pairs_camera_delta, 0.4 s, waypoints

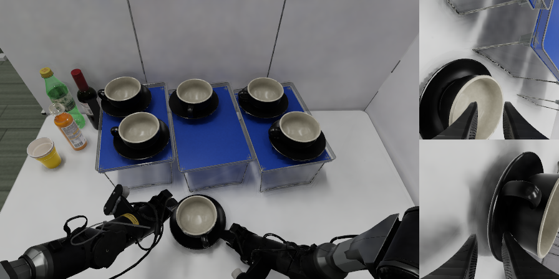R 47 252 675, -64 4 77, -52 -75 -40, 21. L -95 160 632, 45 -8 89, 54 -77 -33, 22. Camera 732, 0 -61 -79

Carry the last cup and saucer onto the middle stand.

R: position x=+0 y=+0 z=+0 rotation rx=+0.0 ry=-0.1 rz=+0.1 grip=+1 | L: position x=+4 y=+59 z=+1 rotation rx=-0.7 ry=-3.4 rz=-15.1 grip=-1
